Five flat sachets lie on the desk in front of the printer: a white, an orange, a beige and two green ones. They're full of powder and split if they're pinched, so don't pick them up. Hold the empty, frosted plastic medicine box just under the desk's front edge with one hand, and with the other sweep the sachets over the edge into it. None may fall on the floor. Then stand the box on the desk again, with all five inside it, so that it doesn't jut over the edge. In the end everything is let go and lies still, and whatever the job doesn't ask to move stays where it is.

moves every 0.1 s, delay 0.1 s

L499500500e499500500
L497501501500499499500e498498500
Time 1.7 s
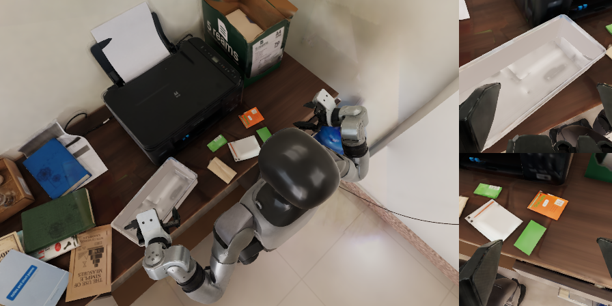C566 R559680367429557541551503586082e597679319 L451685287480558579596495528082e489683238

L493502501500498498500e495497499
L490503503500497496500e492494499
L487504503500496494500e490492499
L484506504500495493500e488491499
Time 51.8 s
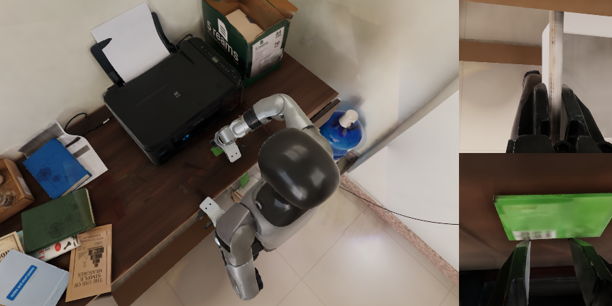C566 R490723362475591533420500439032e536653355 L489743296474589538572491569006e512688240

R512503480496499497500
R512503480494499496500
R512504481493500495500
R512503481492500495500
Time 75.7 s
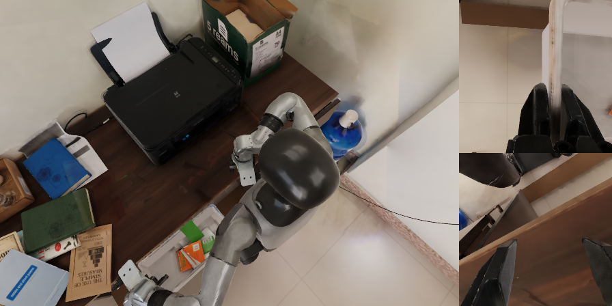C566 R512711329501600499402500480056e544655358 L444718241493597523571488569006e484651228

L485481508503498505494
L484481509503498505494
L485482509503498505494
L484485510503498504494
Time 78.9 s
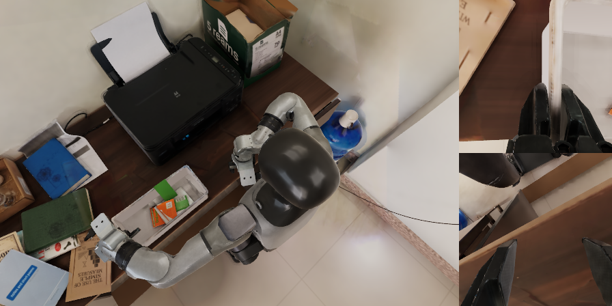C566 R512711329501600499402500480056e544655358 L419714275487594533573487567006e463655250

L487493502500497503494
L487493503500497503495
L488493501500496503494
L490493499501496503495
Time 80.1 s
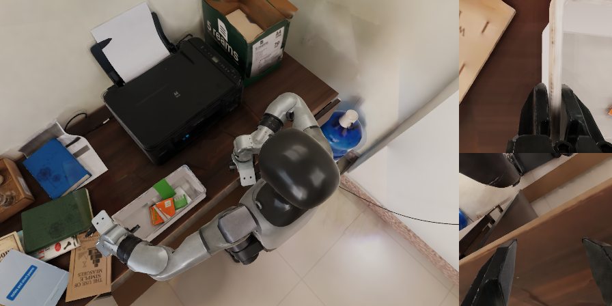C566 R512711329501600499402500480056e544655358 L417718277486594531573488568006e462659253

L492496498501497503494
L493497498501497502495
L493498498500497502494
L493499498500497502494
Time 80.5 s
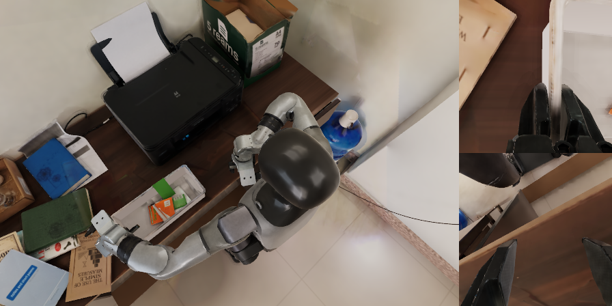C566 R512711329501600499402500480056e544655358 L416718278485594532573488567006e462660253

L494499497500497502494
L495499496500497502495
L496499497500497501495
L496499496500496501495
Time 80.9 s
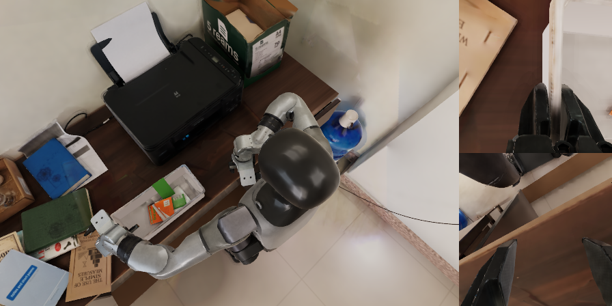C566 R512711329501600499402500480056e544655358 L416718278485593533574489567006e462660254

L496499496500496501495
L496499496500496501495
L496499496499496500495
L496499496499496500495
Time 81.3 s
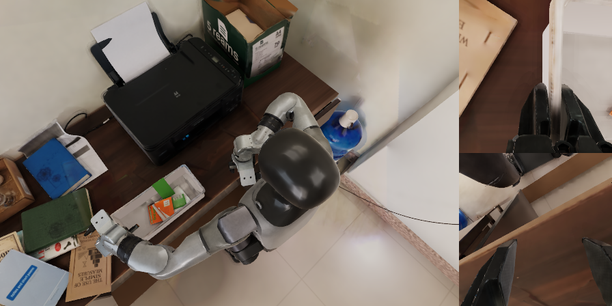C566 R512711329501600499402500480056e544655358 L416718278484593533574489567006e462660254

L497499495500496500495
L498499495
L498499497
L499499497
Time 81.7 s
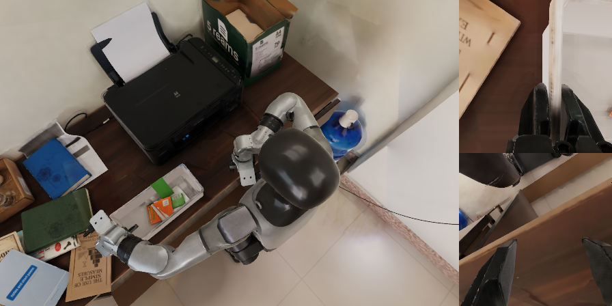C566 R512711329501600499402500480056e544655358 L415718278483593533572489568006e462660254

L499499498
hold
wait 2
L499499499499500500524
L499499500500500500524
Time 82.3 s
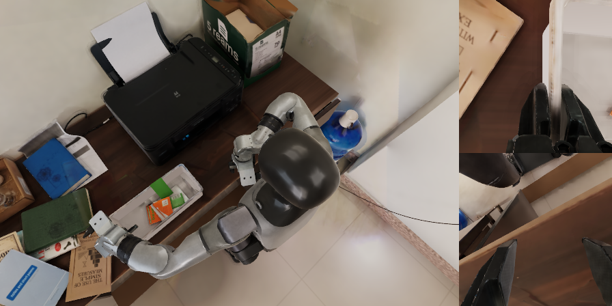C566 R512711329501600499402500480056e544655358 L415718277484593532571489569009e462661254

L498498502501501502517
L496496504501502503500
L497496505
L497496504
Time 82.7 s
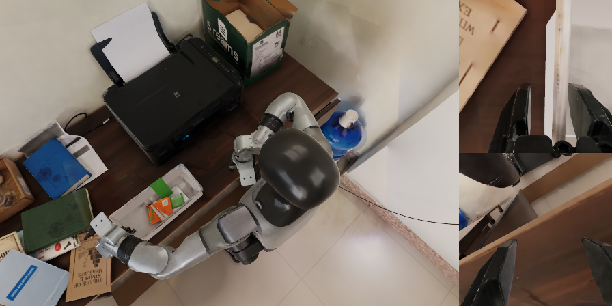C566 R512711329501600499402500480056e544655358 L415719276484594531571490570029e462661254

hold
L501494497
L502489495
L504485497
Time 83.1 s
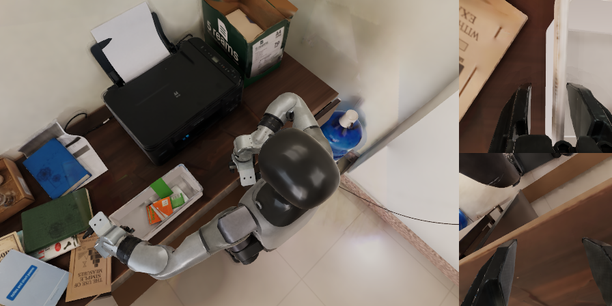C566 R512711329501600499402500480056e544655358 L415717276483594530572491569029e462660253

L504484499
L504484498
L504483498
L503488500
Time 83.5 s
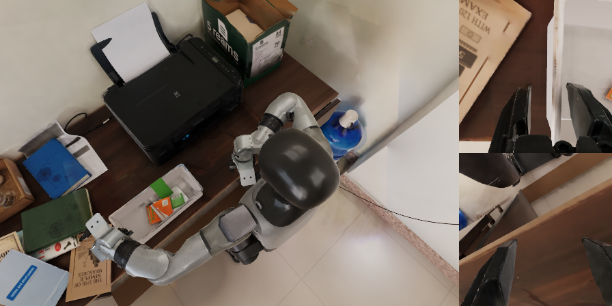C566 R512711329501600499402500480056e544655358 L416711273482594530571492570029e463655250

L503488501
L503486499
L504484497
L504483499
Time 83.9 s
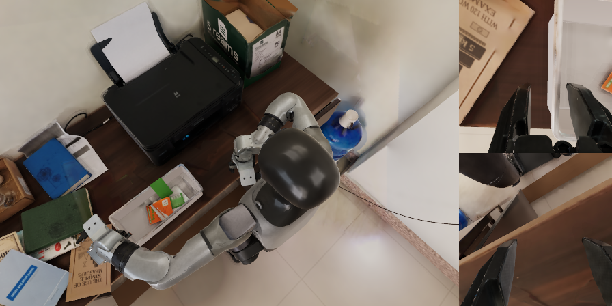C566 R512711329501600499402500480056e544655358 L417707271482594529571492570029e464651249

L504483500503500499500
L502482501503500500500
L501486504504500500500
L500490506504500501500
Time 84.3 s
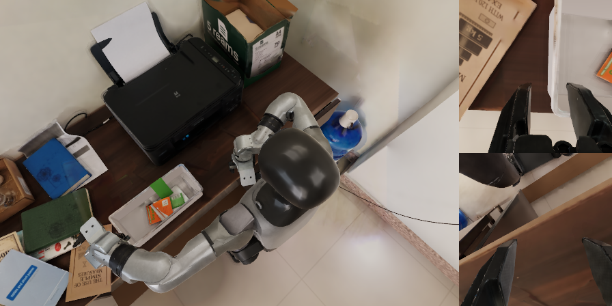C566 R512711329501600499402500480056e544655358 L418702269483594528571492570029e465646248

L499495506504500501500
L499496505
L499498504
hold
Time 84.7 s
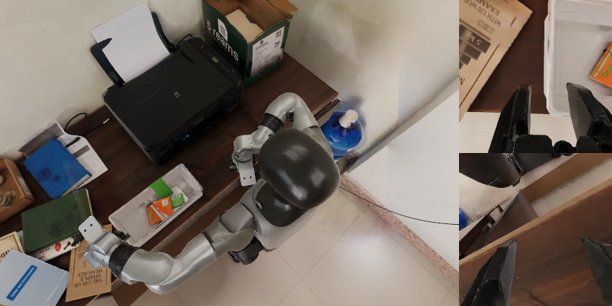C566 R512711329501600498402500480056e544655358 L418701270483594531571490569029e466645247

hold
hold
hold
hold
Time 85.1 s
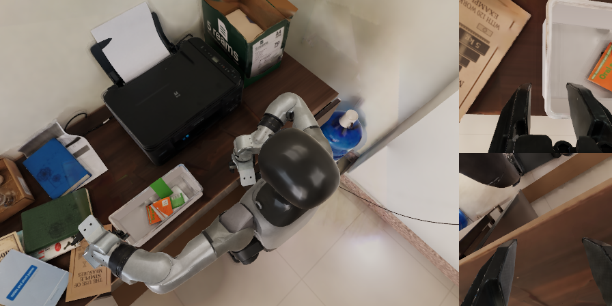C566 R512711329501600498402500480056e544655358 L418700271482593532571490569029e466645247

hold
hold
hold
hold
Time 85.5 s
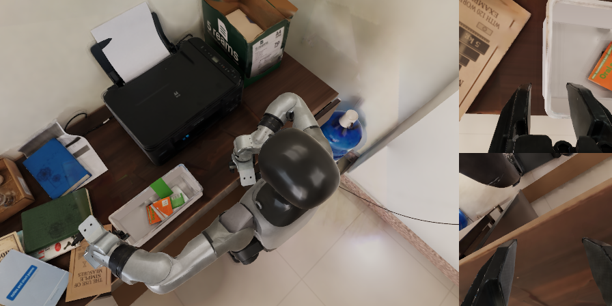C566 R512711329501600498402500480056e544655358 L418701270482593532571490570029e466645247

hold
hold
hold
hold
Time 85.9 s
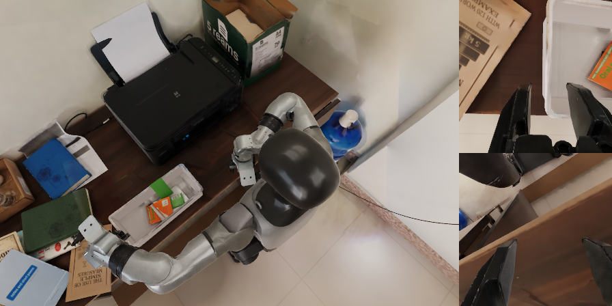C566 R512711329501600498402500480056e544655358 L418701270483593532571490570029e466645247

hold
hold
hold
hold
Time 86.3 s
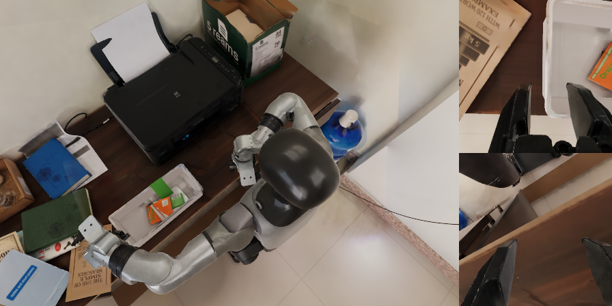C566 R512711329501600498402500480056e544655358 L418701270483593532571490570029e466645247

done
